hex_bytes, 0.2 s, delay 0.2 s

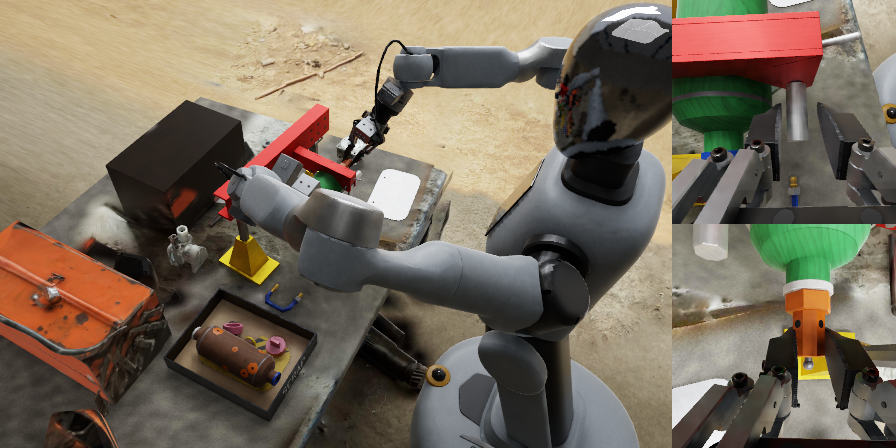R 37 985 1074, -52 81 -26, -78 -33 53, 20. L -42 956 849, 35 80 48, 81 0 -58, 27. Camera 1189, 1 75 66, 100 -1 0

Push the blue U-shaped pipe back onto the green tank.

8117E97D18117ED80CFFF7248057508037BB7EAB5F
